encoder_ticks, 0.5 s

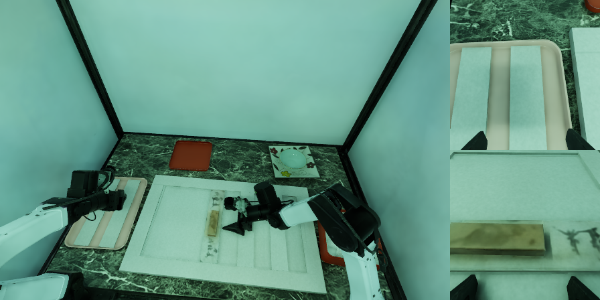R joints 40 124 59 25 -43 -31, 303 -15 23, 2 88 -47, 100 -2 0, 80. L joints 0 69 32 -13 0 0, 314 399 93, 64 0 -76, 0 -100 0, 72. Camera -111 -31 817, 69 5 -72, 8 -100 1
2505,3464,2719,2332,1557,1698,80,2046,2829,2416,1896,2044,2049,72

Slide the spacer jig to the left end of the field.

2508,3485,2727,2333,1557,1695,80,2039,2873,2365,1989,2040,2045,72
